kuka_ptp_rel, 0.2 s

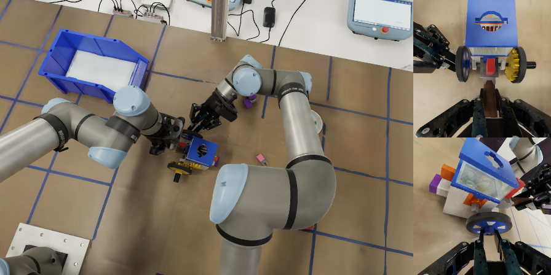R joints 97 -36 61 -67 -54 156, 562 -5 54, -68 51 -53, 5 75 66, 24. L joints -106 -107 -110 -51 82 77, 482 62 105, -1 -15 -99, -100 4 0, 23. Camera 256 -122 972, 30 7 -95, 22 -98 0

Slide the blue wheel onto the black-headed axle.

R: PTP_REL {A1 0.02, A2 -0.21, A3 0.42, A4 -0.22, A5 0.01, A6 0.01}
R: GRIP(0.0)
L: GRIP(0.3)
